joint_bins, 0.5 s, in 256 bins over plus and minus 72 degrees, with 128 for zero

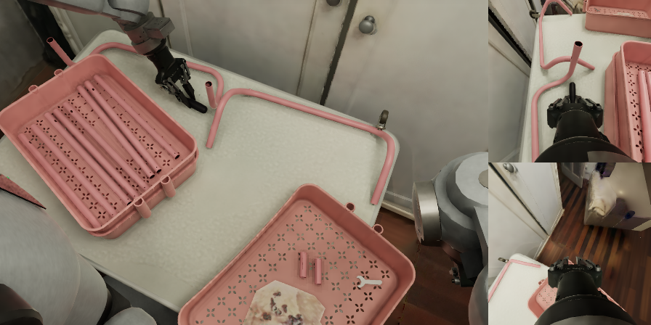R joints -6 8 -43 115 149 3 81, 398 -466 233, 21 -31 -93, -85 -53 -1, 24. L joints -7 -52 94 -57 -50 -4 45, 525 194 14, 1 -48 -88, -100 -4 1, 22. Camera 103 -266 833, 38 26 -89, 57 -82 0

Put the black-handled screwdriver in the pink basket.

128 128 128 128 128 128 128 62 112 140 128 108 129 139 132 0
